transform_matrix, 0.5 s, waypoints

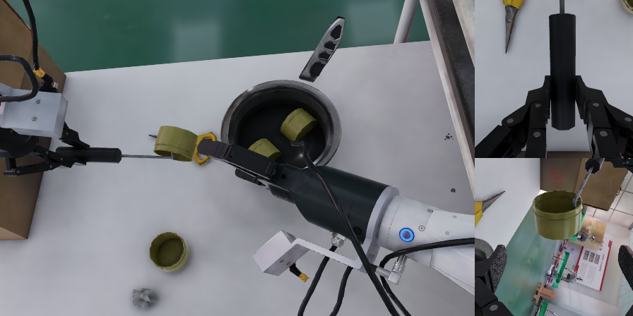R 406 126 195, 44 86 -26, -10 33 94, 98. L 411 345 195, 18 -23 -96, -98 3 -19, 22. Camera 149 -2 701, 44 17 -88, 8 -99 -15
right matrix: -0.892 -0.097 0.441 0.406 0.388 0.334 0.859 0.126 -0.230 0.938 -0.261 0.195; gripper: 0.098
left matrix: -0.069 -0.981 0.179 0.411 -0.973 0.027 -0.228 0.345 0.219 -0.190 -0.957 0.195; gripper: 0.022

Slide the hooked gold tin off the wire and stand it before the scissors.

right matrix: -0.873 -0.196 0.447 0.405 0.354 0.376 0.856 0.148 -0.336 0.906 -0.259 0.191
left matrix: 0.027 -0.983 0.184 0.395 -0.960 -0.077 -0.270 0.346 0.280 -0.169 -0.945 0.197; gripper: 0.011
